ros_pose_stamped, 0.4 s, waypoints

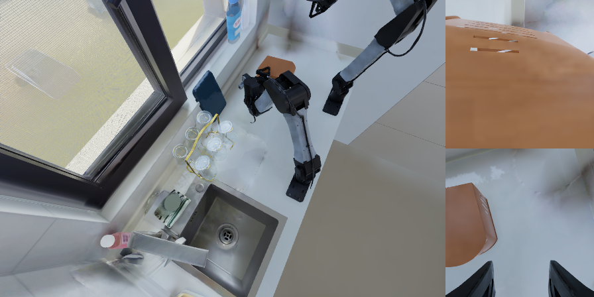R 244 -339 303, 41 -10 -91, -25 -97 -1, 42. L 345 -151 70, -1 -99 -12, 3 -12 99, 98. Camera 124 560 818, 27 -33 -91, -87 -49 -8
right_pose: {position: {x: 0.2440, y: -0.3387, z: 0.3030}, orientation: {x: 0.969, y: -0.126, z: 0.213, w: 0.023}}
right_gripper: {position: 0.0417}
left_pose: {position: {x: 0.3446, y: -0.1506, z: 0.0700}, orientation: {x: 0.747, y: 0.008, z: -0.011, w: 0.664}}
left_gripper: {position: 0.0976}

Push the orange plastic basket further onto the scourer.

right_pose: {position: {x: 0.2437, y: -0.3392, z: 0.3028}, orientation: {x: 0.968, y: -0.126, z: 0.214, w: 0.025}}
right_gripper: {position: 0.0416}
left_pose: {position: {x: 0.3422, y: -0.1509, z: 0.0684}, orientation: {x: 0.748, y: 0.007, z: -0.011, w: 0.664}}
left_gripper: {position: 0.0982}
